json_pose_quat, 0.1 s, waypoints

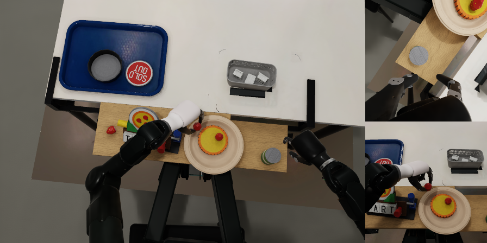R 412 -286 133, 6 21 -98, 80 57 17, 31, tips 0 99 183, 1 145 181, -8 100 123, -30 101 120, -51 110 120. L 460 30 121, -21 -45 -87, 87 -49 5, 27, tips 12 106 184, 12 150 185, 14 106 127, 37 110 123, 59 116 121. Camera 226 54 1233, 22 2 -98, 9 -100 0
{"right": {"position": [0.412, -0.286, 0.133], "rotation": [0.023, -0.452, -0.885, -0.109], "gripper": 0.031, "thumb": [0.000, 0.099, 0.183], "index": [0.001, 0.145, 0.181], "middle": [-0.008, 0.100, 0.123], "ring": [-0.030, 0.101, 0.120], "little": [-0.051, 0.110, 0.120]}, "left": {"position": [0.460, 0.030, 0.121], "rotation": [0.150, 0.838, 0.480, -0.211], "gripper": 0.027, "thumb": [0.012, 0.106, 0.184], "index": [0.012, 0.150, 0.185], "middle": [0.014, 0.106, 0.127], "ring": [0.037, 0.110, 0.123], "little": [0.059, 0.116, 0.121]}}

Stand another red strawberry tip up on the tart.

{"right": {"position": [0.411, -0.286, 0.133], "rotation": [0.021, -0.452, -0.885, -0.110], "gripper": 0.036, "index": [0.001, 0.144, 0.180]}, "left": {"position": [0.454, 0.002, 0.091], "rotation": [0.146, 0.849, 0.461, -0.215], "gripper": 0.025, "thumb": [0.012, 0.106, 0.185]}}
